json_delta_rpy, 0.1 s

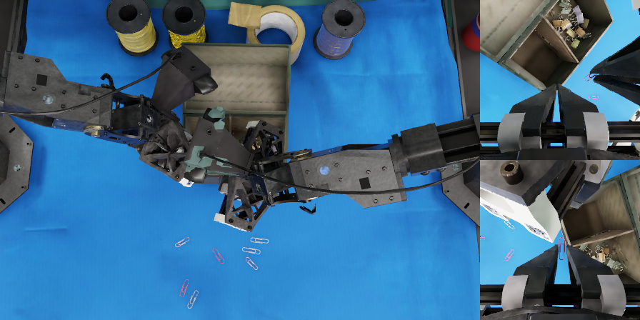R -34 20 130, 16 46 -87, 95 -31 1, 6. L 3 74 133, -1 -44 -90, -70 -64 32, 0. Camera -159 11 781, 23 -2 -97, 1 -100 2

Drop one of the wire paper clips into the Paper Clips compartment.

{"right": {"position": {"x": 3.6, "y": 4.2, "z": -2.2}, "rotation": {"roll": 1.5, "pitch": -0.6, "yaw": -0.2}, "grip": 0.00}, "left": {"position": {"x": 4.1, "y": 0.3, "z": -1.8}, "rotation": {"roll": -1.7, "pitch": -1.0, "yaw": -1.2}}}
